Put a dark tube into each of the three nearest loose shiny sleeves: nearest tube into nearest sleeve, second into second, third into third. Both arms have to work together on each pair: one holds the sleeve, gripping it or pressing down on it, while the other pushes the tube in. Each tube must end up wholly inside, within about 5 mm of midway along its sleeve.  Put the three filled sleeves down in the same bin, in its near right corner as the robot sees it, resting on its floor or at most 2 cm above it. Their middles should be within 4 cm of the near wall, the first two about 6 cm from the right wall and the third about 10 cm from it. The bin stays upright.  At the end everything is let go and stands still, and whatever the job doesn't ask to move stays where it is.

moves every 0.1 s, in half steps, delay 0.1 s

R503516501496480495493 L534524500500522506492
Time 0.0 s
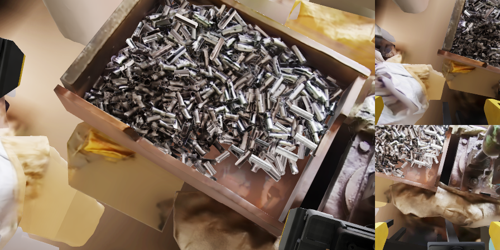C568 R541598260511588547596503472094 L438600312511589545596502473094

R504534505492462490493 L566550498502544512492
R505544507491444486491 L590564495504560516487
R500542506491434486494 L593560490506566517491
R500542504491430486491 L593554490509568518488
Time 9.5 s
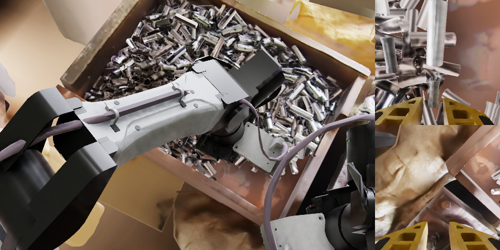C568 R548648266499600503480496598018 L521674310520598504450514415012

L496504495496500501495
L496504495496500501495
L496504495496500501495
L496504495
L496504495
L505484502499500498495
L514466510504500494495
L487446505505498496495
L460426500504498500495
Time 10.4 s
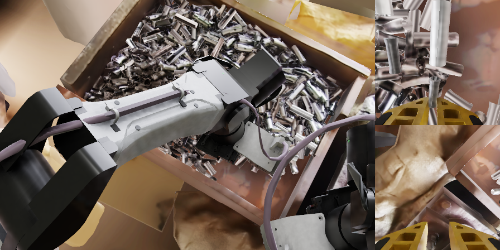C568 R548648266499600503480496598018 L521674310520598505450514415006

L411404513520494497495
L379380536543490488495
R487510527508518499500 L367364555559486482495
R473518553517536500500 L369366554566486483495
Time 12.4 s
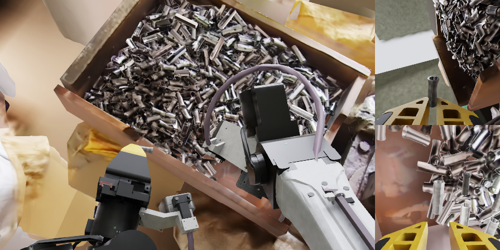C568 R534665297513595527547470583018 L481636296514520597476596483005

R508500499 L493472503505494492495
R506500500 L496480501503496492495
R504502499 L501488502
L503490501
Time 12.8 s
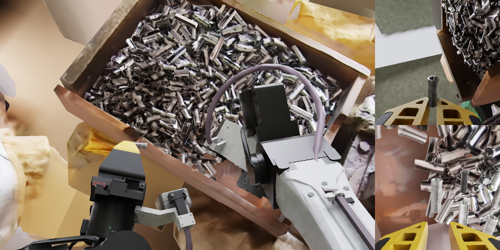C568 R535665298514595528548469582018 L480634296512518598479597485005

L504492500
L504494500
L504494500
L504494500
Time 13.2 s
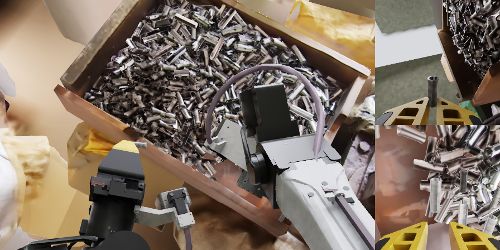C568 R535665298514595528548469582018 L479633296512517598480597485005

L504494500
L504496500
hold
hold
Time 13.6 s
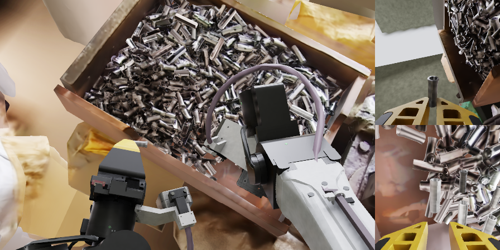C568 R535665298514595528548469582018 L480633297512517598481597486005

hold
hold
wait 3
R502516499497502499500
R503530501496506500500
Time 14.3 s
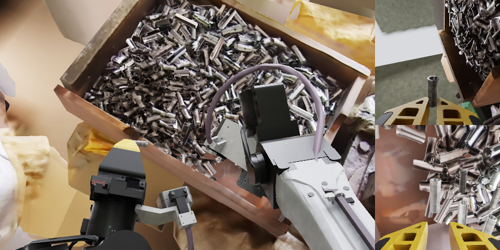C568 R535665298514595528548468582018 L480632297512517598481597485005

R502528499494506500500
R504530499493508498500
R505526502497508497500
R506526504497508497500
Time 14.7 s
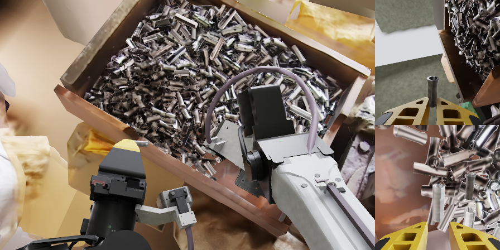C568 R535669298515596526550470581018 L480632297512517598481597485005

R505518502499506498500
R505514502
R505514502499504496500
R506520500496504495500
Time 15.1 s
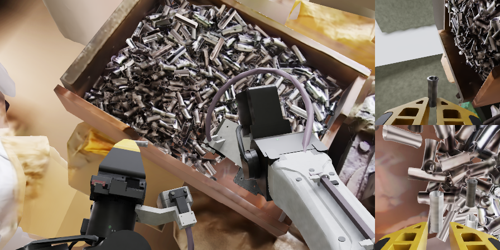C568 R535671300516595526551470580018 L480632297512517598481597486005

R506524500496504495500
R505516502
R504510500
R504506500
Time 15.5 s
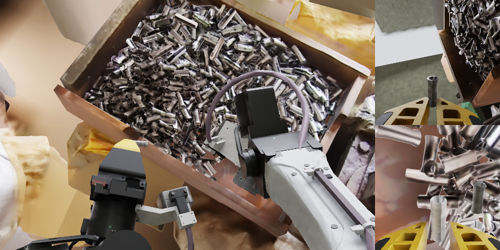C568 R536674300518595524552470580018 L480633297512517598481597485005

R504506499
R504506499
R501506497
R501506497
R503506497
R503504497
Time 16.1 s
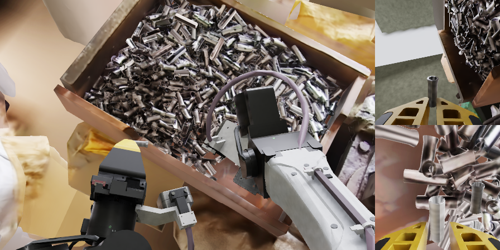C568 R536674300518595525552470580018 L480633297512517598481597485005

R501504497
R501504497
R501504497497500499481
R501504497497500499481
R499504498498500501486
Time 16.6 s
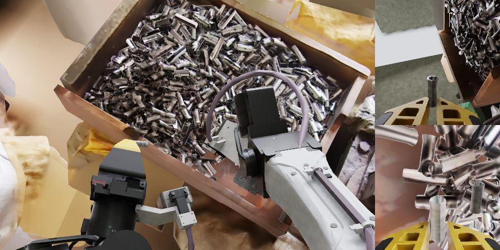C568 R536674300518595524552469580014 L480633297512517598481597485005

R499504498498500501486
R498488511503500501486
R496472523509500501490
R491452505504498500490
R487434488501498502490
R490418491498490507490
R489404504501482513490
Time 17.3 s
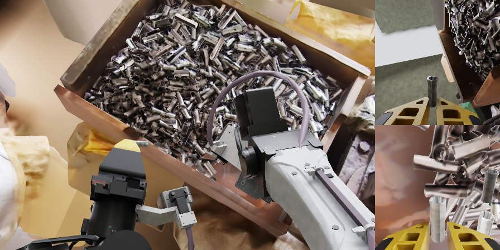C568 R537673295520596517552475581014 L480633297512517598481597485005

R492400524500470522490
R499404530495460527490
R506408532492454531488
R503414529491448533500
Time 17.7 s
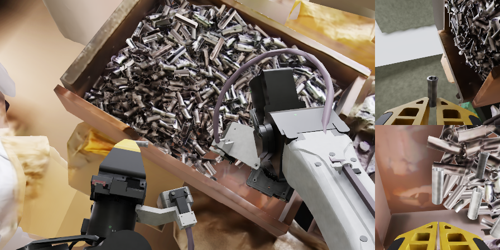C568 R538663294513599509544486589000 L480633297512517598481597485005

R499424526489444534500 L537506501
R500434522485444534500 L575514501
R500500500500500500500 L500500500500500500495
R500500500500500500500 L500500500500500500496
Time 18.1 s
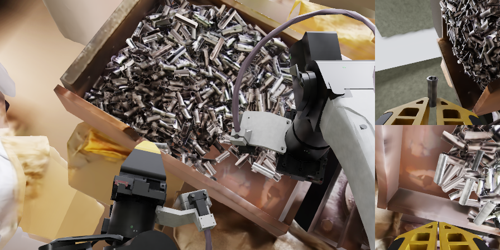C568 R541654296501600498527502596000 L487635296514519597478596485005

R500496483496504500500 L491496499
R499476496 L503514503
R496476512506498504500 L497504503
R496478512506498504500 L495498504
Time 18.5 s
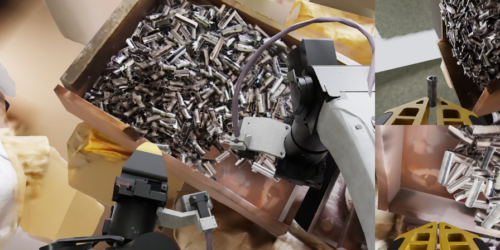C568 R542657293502600494529505596000 L487634296515519597478596485005

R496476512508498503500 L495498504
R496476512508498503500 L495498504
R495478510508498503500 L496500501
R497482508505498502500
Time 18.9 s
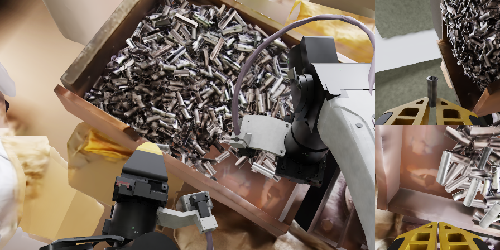C568 R542656294502600495529504596000 L487634296515518597479597485005

R495486504 L496500501
R497488503 L496500501
R496492501 L496500501
R498492501 L496502501
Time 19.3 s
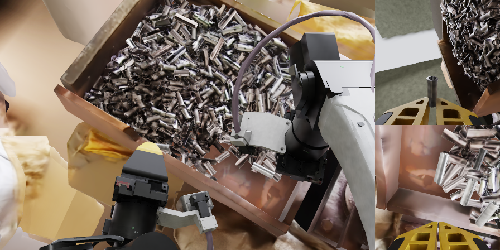C568 R542655295502600496528504596000 L487634296515518597479597485005

R498492501
R500494500 L496502501
L496502501
L496502501
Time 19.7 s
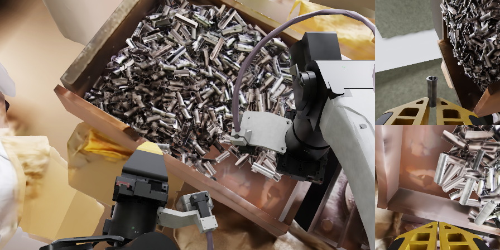C568 R541654295501600497528503596000 L487634296515518597479597485005

L496502501
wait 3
R488504502515512499514
R476508505529522497509
R471514496533532498512
R466526483527536498506
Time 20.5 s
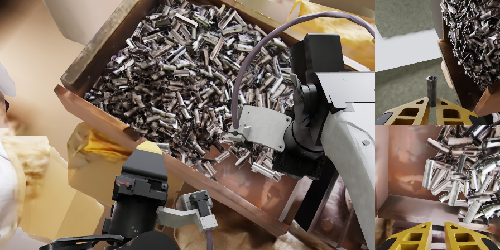C568 R540653298501599511532490594011 L487634296514518597479597485005

R478542481514534497507
R488554481504530494500
R501562485493522494500
R508568486486516492500
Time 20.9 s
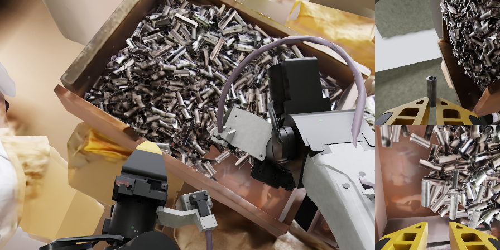C568 R535655298501597523544478587018 L487634296514518597479597485005

R508560486486510492500
R507556485487508494500
R506544483489506494500
R505540481489506494500
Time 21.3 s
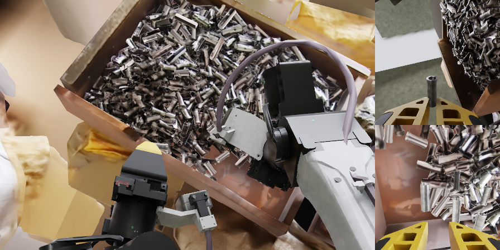C568 R535658299503597523547479586018 L487634296514518597479597485005

R505540481489504494500
R505540481489504494500
R502534484490502495500
R501520491495502498500
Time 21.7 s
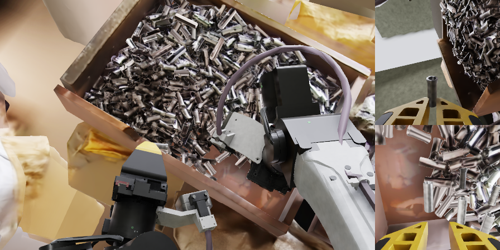C568 R535662297505598519548481586018 L487634296514518597479597485005

R501508497
hold
hold
hold
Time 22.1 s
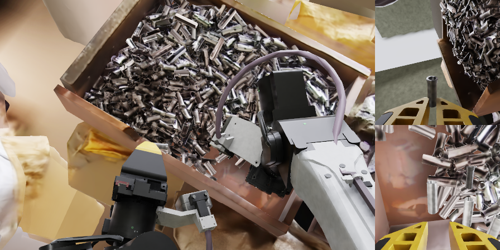C568 R536663296506598518548482586018 L487634296514518597479597485005

hold
R501516497496502500500
R501530497491502499500
R500528496491502499500
R502526499493502498500
R501520504497504499500
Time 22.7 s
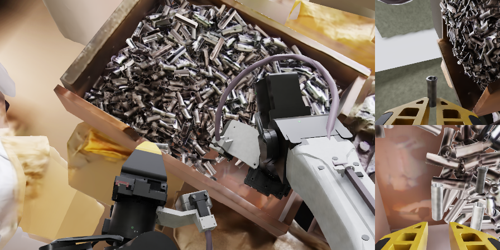C568 R536667296506599514549485586018 L487634296514518597479597485005

R503522503496504500500
R503518501
R503516501
R501514504499500498500
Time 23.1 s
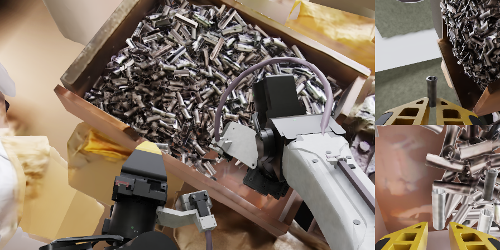C568 R536671296507599512550486586018 L487634296514518597479597485005

R503516501497500497500
R504520500
R503516501
R501508502
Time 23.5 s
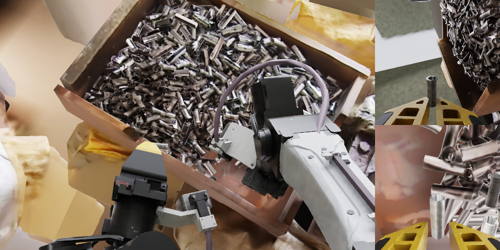C568 R536673296508599511550487586018 L487634296514518597479597485005

hold
hold
hold
R500502500498500501481
R500500500498500501481
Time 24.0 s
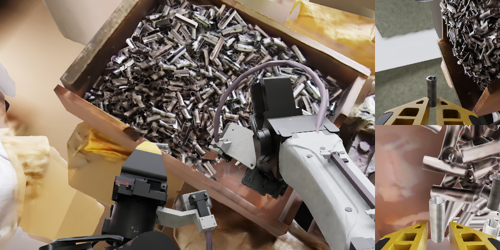C568 R536674296508599511550487586016 L487634296514518597479597485005

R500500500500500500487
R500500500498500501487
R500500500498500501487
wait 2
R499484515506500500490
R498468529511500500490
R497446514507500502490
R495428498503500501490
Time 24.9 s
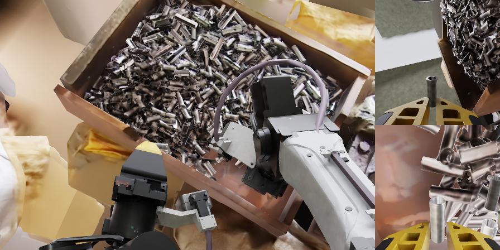C568 R536673297508599510550487586014 L487634296514518597479597485005

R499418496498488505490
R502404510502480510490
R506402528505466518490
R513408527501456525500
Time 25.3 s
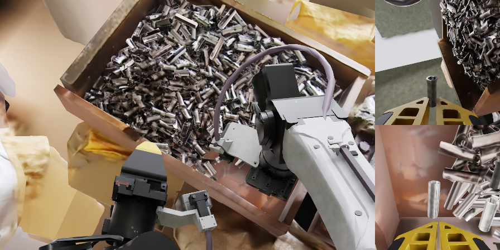C568 R536665293508600500546496589000 L487634296514518597479597485005

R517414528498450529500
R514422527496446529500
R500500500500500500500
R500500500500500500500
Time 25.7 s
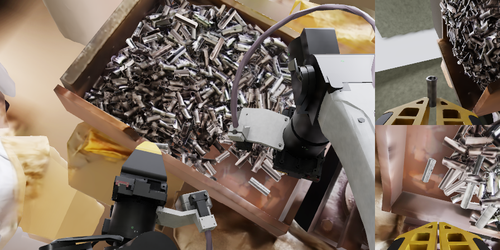C568 R540654296498600495528505596000 L487634296514518597479597485005

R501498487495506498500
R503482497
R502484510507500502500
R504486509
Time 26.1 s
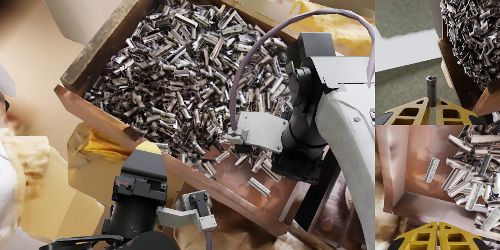C568 R540655294499600492530508595000 L487634296514518597479597485005

R503486507
R493506503522516500514
R484526498536534499510
R482540475532544499512
R479542461523546500505
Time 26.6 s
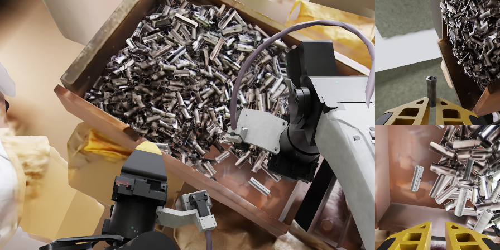C568 R539659297499600507537494593012 L487634296514518597479597485005

R485546467510536498505
R493546471499526498500
R498546477492516497500
R498552479488508496500
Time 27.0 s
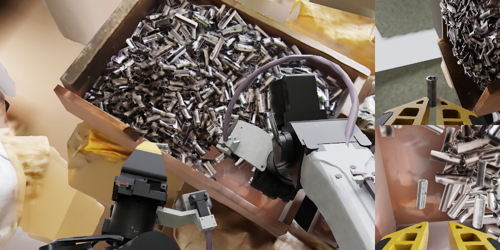C568 R536665294500599515551488585017 L487634296514518597479597485005

R498546479488504496500
R500532478490504497500
R500518483
R500516483
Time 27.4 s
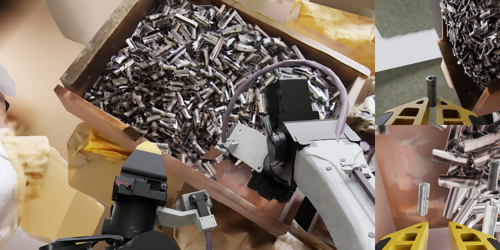C568 R536669294501599511553490584017 L487634296514518597479597485005

R500516483
R500516483
R499512485
R499506492
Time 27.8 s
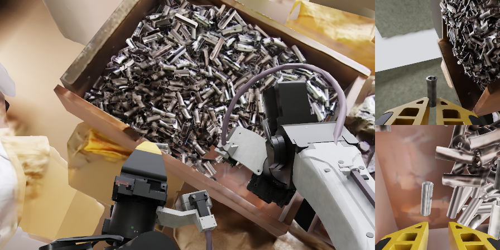C568 R536670292501600510554491584017 L487634296514518597479597485005

R500504496
R499502498
R500500500
hold
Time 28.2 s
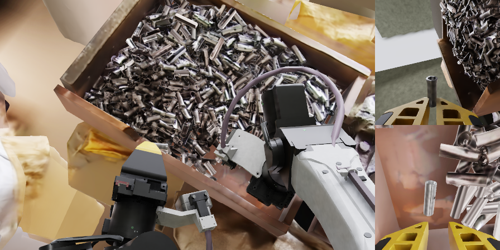C568 R536671291502600509554491584017 L487634296514518597479597485005

hold
R499504498
R499510496496498501500
R498516494494498500500
R498518494492498501500
R498518494494498500500
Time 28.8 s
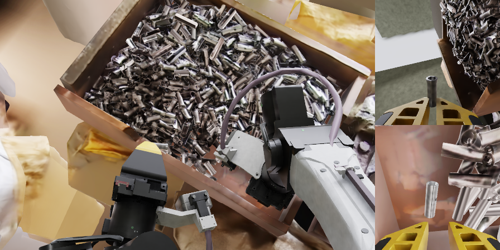C568 R536673291502600508554493584017 L487634296514518597479597485005

R499512496
R497512499496498501500
R497516497
R497518497494498502500
